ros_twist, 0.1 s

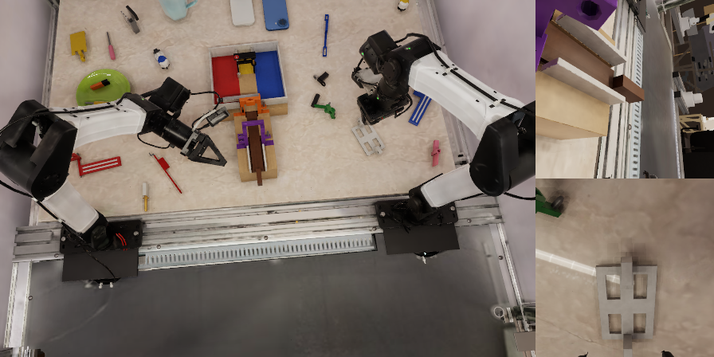R 233 -300 95, 1 1 -100, 37 -93 0, 41. L 148 84 93, -51 -78 -35, -43 -12 89, 21. Camera -143 -11 912, 28 -2 -96, -8 -100 0

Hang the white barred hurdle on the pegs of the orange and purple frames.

right_twist: {linear: {x: 0.045, y: 0.017, z: -0.089}, angular: {x: 0.00, y: 0.00, z: 0.00}}
right_gripper: {position: 0.041}
left_twist: {linear: {x: 0.000, y: 0.000, z: 0.000}, angular: {x: 0.00, y: 0.00, z: 0.00}}
left_gripper: {position: 0.021}
